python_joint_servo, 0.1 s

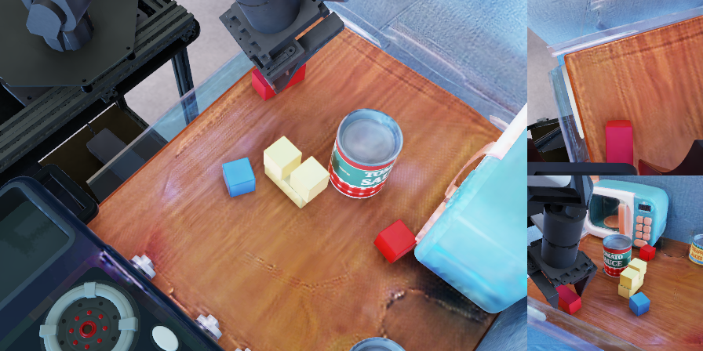R joints 24 84 49 -42 -17 -48, 224 118 30, 8 36 -93, 96 -27 -3, 55. Camera 491 -186 552, -30 34 -89, 75 66 0
arm.servo_j([0.411, 1.466, 0.858, -0.742, -0.300, -0.843])
arm.gripper.move(0.055)

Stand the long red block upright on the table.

arm.servo_j([0.429, 1.491, 0.825, -0.632, -0.310, -0.847])
